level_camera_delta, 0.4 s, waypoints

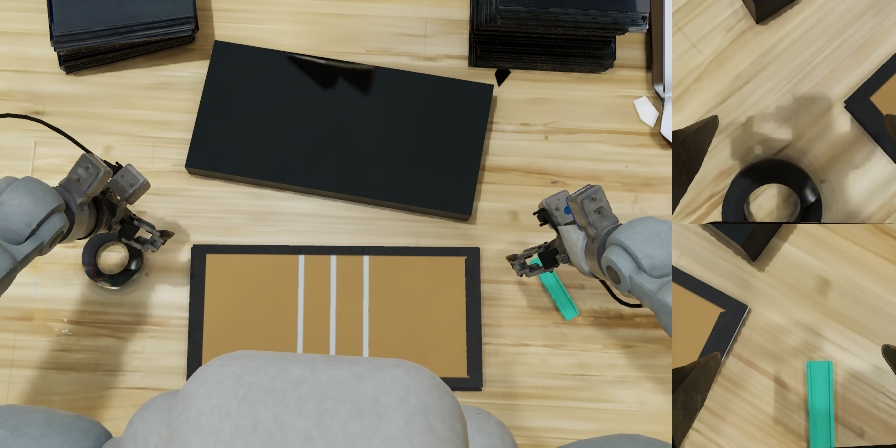R 304 1352 244, -24 94 22, 86 10 50, 101. L -285 1350 289, 33 92 21, 73 -11 -68, 101. Camera 1443, 0 98 20, 100 0 0

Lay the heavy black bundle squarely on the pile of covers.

R420506613502499519501 L566510639492514486500
